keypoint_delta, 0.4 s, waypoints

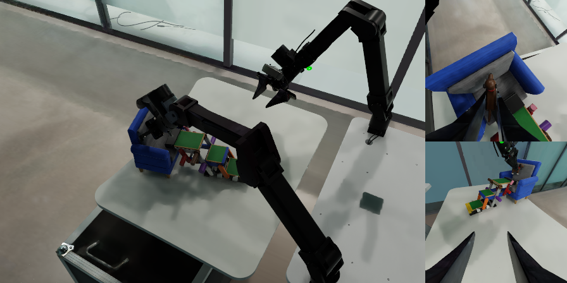R 165 897 985, -69 34 -63, -68 0 74, 58. L -177 864 826, -41 77 49, 75 -2 66, 18. Camera 1024, 0 75 66, 100 0 0

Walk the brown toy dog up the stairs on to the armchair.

R500500500503500497497499504 L492519498507502497530502524
